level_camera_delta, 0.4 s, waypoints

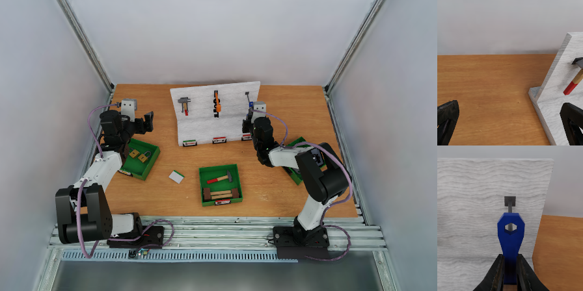R 140 783 618, -11 20 97, 99 1 12, 11. L -299 738 573, 17 35 92, 98 -9 -15, 92. Camera 951, 1 86 50, 100 -1 0

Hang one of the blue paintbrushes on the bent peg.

R502510495497500499489 L500500500500500500500
